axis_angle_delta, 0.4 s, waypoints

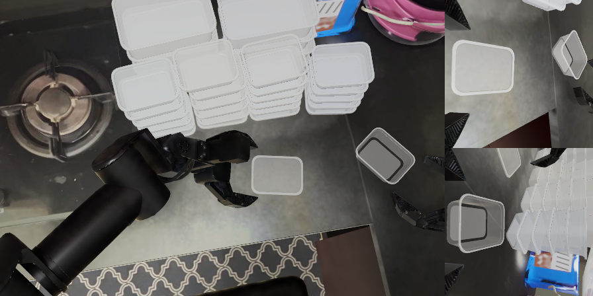R 326 -425 33, 77 53 -35, 56 -83 0, 103. L 378 -122 28, -16 -68 -72, -98 21 2, 103. Camera 200 -12 1023, 24 -5 -97, -18 -98 0

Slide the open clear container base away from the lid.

right position: -1.7 -1.0 5.8; rotation: -0.32 -0.40 0.86 0.7
left position: 0.9 2.0 6.4; rotation: -0.82 -0.52 -0.22 1.5; gripper: 10.3
